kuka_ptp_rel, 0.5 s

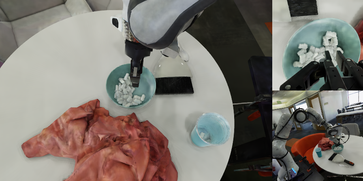R joints -20 39 5 -104 19 138 -30, 619 -126 92, 2 29 -96, 4 96 29, 17. Camera 599 162 606, 3 -45 -89, -100 -7 0

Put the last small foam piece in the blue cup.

PTP_REL {A1 1.82, A2 4.91, A3 -0.31, A4 1.93, A5 -2.07, A6 2.78, A7 -2.93}
GRIP(16.9)
